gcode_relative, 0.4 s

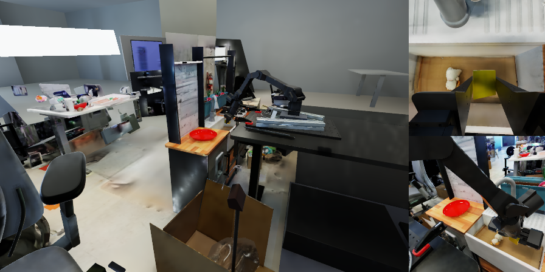R 483 -235 101, 39 3 -92, 1 -100 -3, 32. Camera 1 1207 593, 40 -83 -38, -90 -43 0

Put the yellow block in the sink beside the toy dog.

G91 G1 X17.4 Y1.9 Z-49.8 A0.1 B0.4 C0.1 S19.9
